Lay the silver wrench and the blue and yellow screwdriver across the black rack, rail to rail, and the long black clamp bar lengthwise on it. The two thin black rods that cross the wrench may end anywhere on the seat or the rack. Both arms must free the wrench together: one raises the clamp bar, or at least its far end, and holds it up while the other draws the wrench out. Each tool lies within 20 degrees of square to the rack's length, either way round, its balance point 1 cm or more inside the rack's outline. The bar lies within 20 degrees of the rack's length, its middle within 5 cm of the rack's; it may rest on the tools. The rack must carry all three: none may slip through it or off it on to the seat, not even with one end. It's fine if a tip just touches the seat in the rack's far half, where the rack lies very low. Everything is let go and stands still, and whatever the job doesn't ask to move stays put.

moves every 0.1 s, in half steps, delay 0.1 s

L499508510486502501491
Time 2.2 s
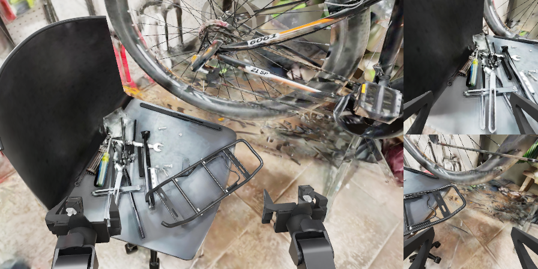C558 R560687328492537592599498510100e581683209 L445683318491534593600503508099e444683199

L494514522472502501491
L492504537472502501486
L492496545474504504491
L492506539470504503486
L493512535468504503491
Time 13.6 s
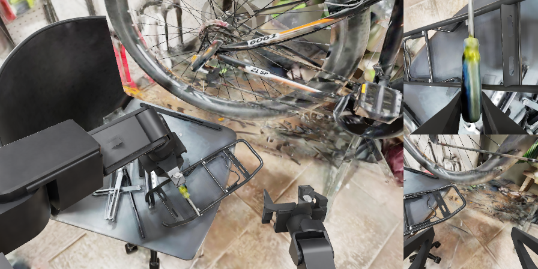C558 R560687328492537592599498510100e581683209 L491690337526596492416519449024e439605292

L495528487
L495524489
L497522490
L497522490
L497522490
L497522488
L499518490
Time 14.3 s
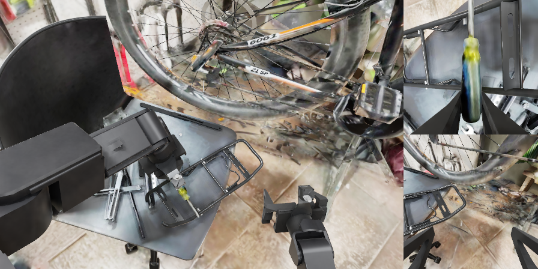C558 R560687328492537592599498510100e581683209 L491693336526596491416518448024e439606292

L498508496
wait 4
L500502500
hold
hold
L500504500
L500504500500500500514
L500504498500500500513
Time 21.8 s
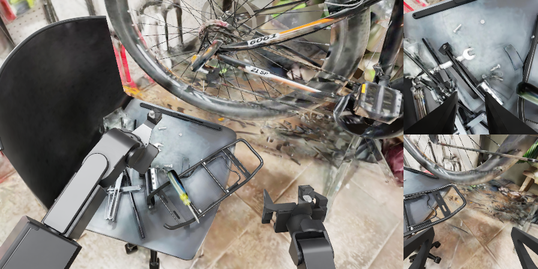C558 R560687328492537592599498510100e581683209 L472686349513589544588510453034e423652263

L501526490495466491500
L503526492495466493500
L503528490495466493500
L505530488495464491500e527520494
L505534486495464491500e528518497
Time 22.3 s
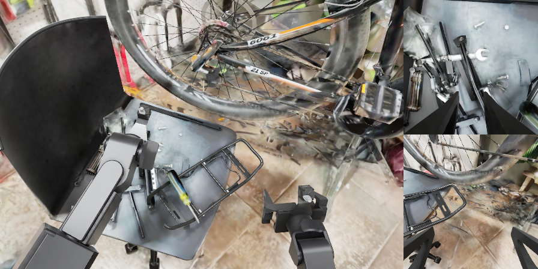C558 R560687328492537592599498510100e581683209 L470687350504589546599503486031e430657262

L503536488494466495500
L513542485492468495500
L516546481491466493500
L508540483492478497500
L503530486494494499500
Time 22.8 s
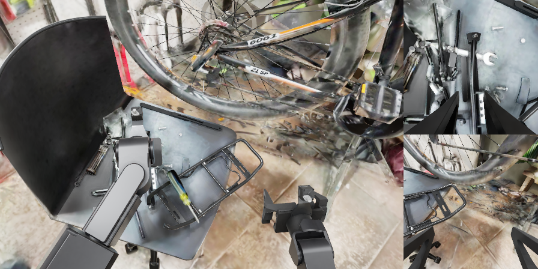C558 R560687328492537592599498510100e581683209 L472690350496589545599499513031e436659263

L495524487
L495524487
L495524487
L495524487
L497520488
L499510494
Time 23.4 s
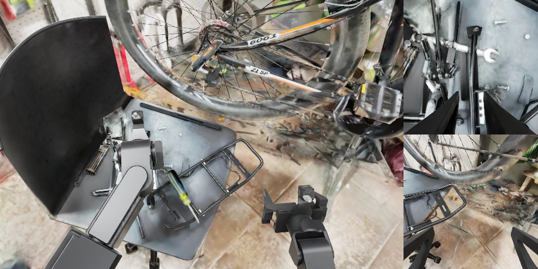C558 R560687328492537592599498510100e581683209 L471693349495590543599499513031e438660262

hold
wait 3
L501514510
L500524518498502502500
L501522512
L501512512498500500506
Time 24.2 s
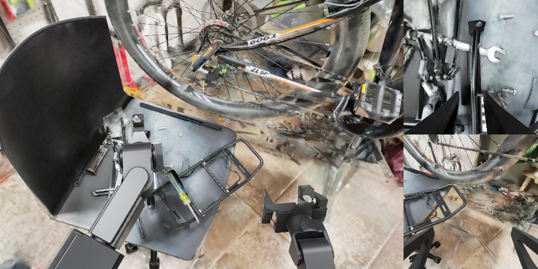C558 R560687328492537592599498510100e581683209 L471699349493591541599501514031e439661262

L502504516500502500506
L504504516
L502498518
L502494518
L502494518
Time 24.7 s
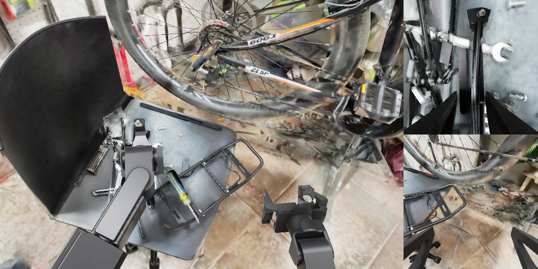C558 R560687328492537592599498510100e581683209 L470703350493591540599502513036e440661262

L504492516
L504490516
L504486516504500498464
L503484514502500498464
L503482514502502498473e493486513
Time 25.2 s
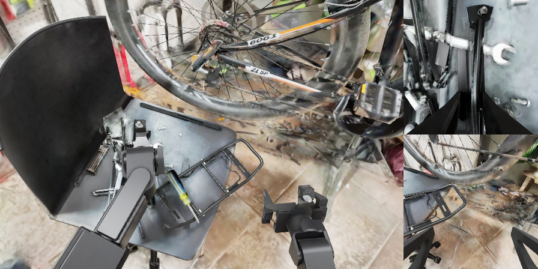C558 R560687328492537592599498510100e581683209 L471705351493591540599502513028e441661263

L503482514502502498473
L497482514504502502473
L497480514
L499482512
L499486510
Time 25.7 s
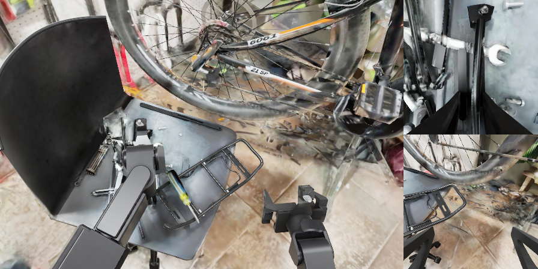C558 R560687328492537592599498510100e581683209 L472703352495591540599500513028e441660264

L502494504
hold
hold
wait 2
L497504494500498502490
L495508487502496502490
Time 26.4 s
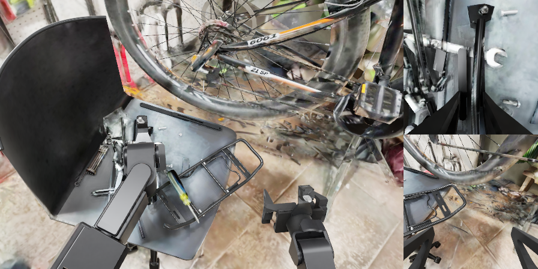C558 R560687328492537592599498510100e581683209 L472703353494591541599501513028e441660264

L497510486502498502490
L498512484500498504490
L496520482
L500524482
L500524484
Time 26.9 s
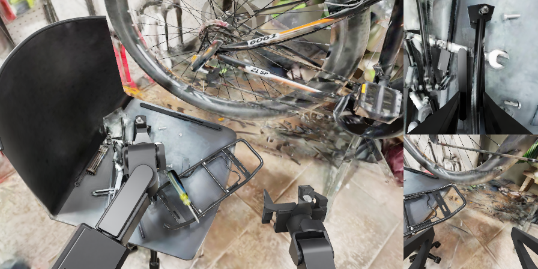C558 R560687328492537592599498510100e581683209 L472702352492590543599502515028e441660264

L500524484
L500524484496500500514
L500522484496500500508
L497520486498500502506
L500520484
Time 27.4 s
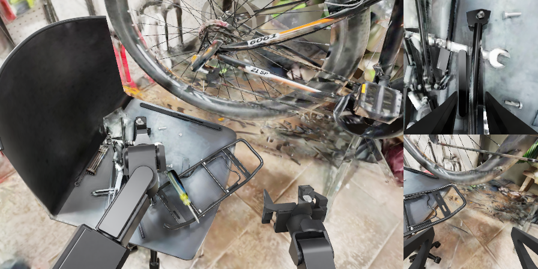C558 R560687328492537592599498510100e581683209 L471702353492590543599502515035e441660264

L500522484
L499518486
L498500496498500500500
L500488502
L501486510500502498500
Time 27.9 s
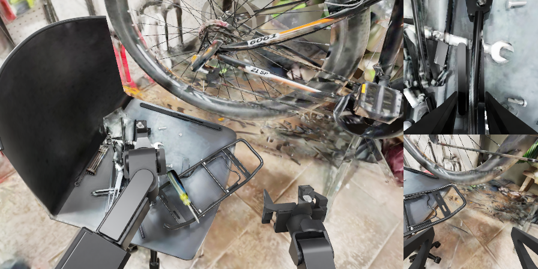C558 R560687328492537592599498510100e581683209 L472705350492591541599502515035e441661263

L500484518500504496500
L498484520
L494482520
L497482516
L499486512
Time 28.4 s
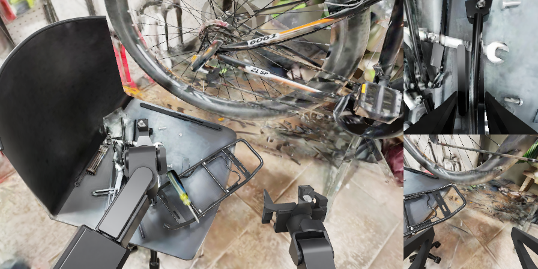C558 R560687328492537592599498510100e581683209 L473704351494591541599501513035e441660264

L499486512
L499486512
L499486514
L499488510
L499494506
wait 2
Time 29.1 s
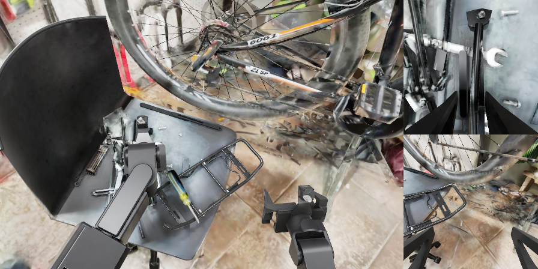C558 R560687328492537592599498510100e581683209 L472703353493591541599501513035e441659264

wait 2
L502496504503502494500
L501492508505504488500
L499490510505504486495
L493492507505502488495
L490496503505500494500
L492498499
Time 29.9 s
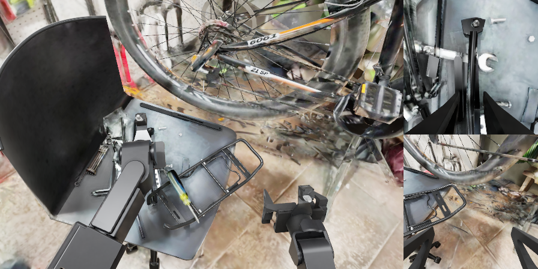C558 R560687328492537592599498510100e581683209 L473701355503590544599492509030e440660264

L496502496
L496502496
L496502496
L496502496
L496502496
L496504496
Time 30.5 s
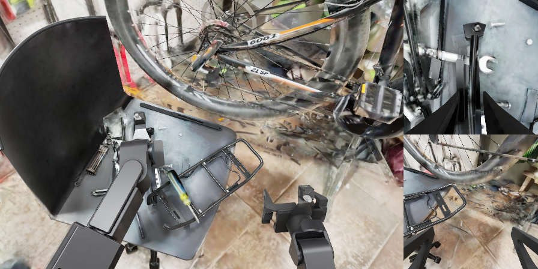C558 R560687328492537592599498510100e581683209 L473701355504589545599491509030e440660264

L498504496
L500506496
L500506496
L500506496
L500506496
L500504498
hold
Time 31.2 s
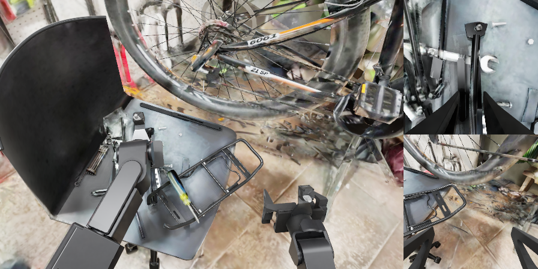C558 R560687328492537592599498510100e581683209 L473701355504589545599491509030e439660263

hold
hold
L500502500500500500470
L500502500500500500470
L500500500498500500485
L500500500500500500492
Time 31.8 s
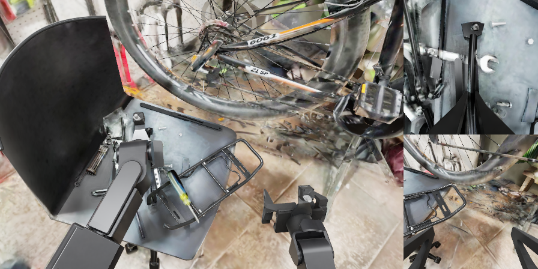C558 R560687328492537592599498510100e581683210 L473701355504589545599491509009e439660263

L500498500500500500492
L500500500500500500492
L500500500
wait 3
R475494514494492495500 L498486502508506501492
R449488529489484491500 L495470506516510502492
R434474542491480491500 L491460505520512502492
R438474544491482491500 L489458515514514501492
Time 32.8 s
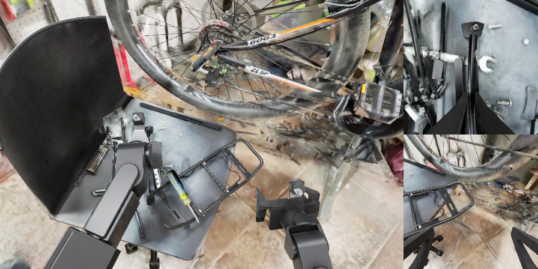C558 R552685332485544589598496519100e581683216 L472698355505586551600492503009e436660262

R440486539487482489500 L486458523508516499492
R438488538487482489500 L479458528506516501492
R436488540489482491495 L466436523506510501492
R432494538489482491495 L461416512506506501492
R430498536487482491500 L466410503510508501492
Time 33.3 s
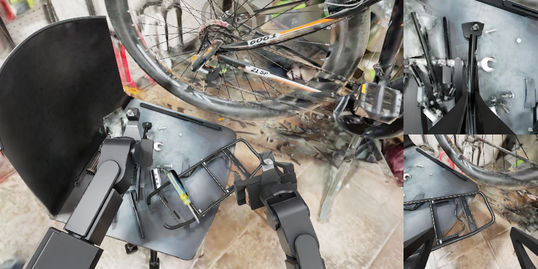C558 R538682340477555580593489534094e578681234 L467693355512587548599491492009e429658260

R426502535487484493487 L477418488512508501492
R426504537489484493487 L481428472510508499492
R425508533487484493494 L480442458508508499492
R429510531487484493488 L475470441504504500492
R429510531489484493487 L480486432504504500492
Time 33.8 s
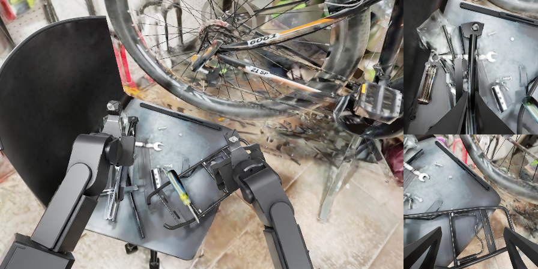C558 R521682348471565570587487548075e572677250 L459681346514585551599491486009e419657254

R431510532489486491493 L485486430504506498492
R448510521490490495500 L490482453504506498492
R446508523490488495487e483472553 L495480485506502501492
R439514526487486491487e482462563 L504482502e483482506
R433510534487484489494 L506484505e483480510
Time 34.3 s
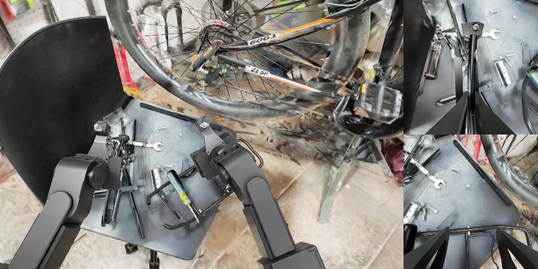C558 R507684355468573561580486559052e565671263 L457681336517584551598489486009e412658245

R431514534489486493494 L500486504504504504492
R423526525487486493494 L507476513506502501492
R436530516489488493500 L509476513506502501492
R444532517491490493500e472458546 L507480511
R452536516491492493500e476456544 L506490505e487482511
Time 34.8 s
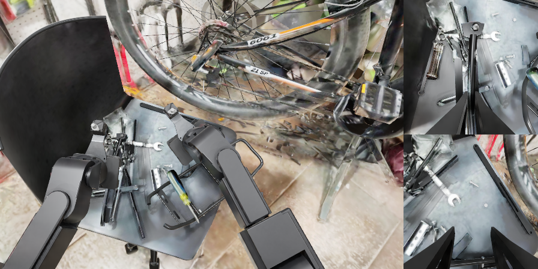C558 R491687361465579551572488568046e557661275 L456679336516584551598491485009e410656245

R458536514493492491500 L504498500e485482509
R471522505494496495500 L496498500
R476520502494498497500 L492498501
R475518506496496498500
R475514508496496496500e485468527
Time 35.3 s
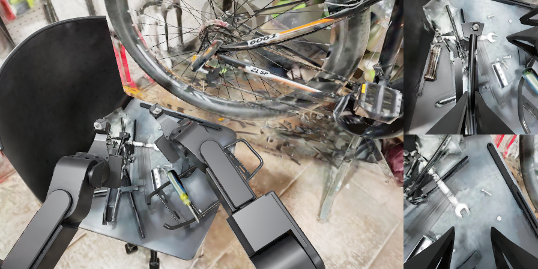C558 R485693364466582547570488571046e553655282 L457679336517584551598490484009e409654246

R475510506e488470525
R484510504500496496500 Le487484507
R488512503498498498500 Le487484507
R484512502496498498500
R480506502
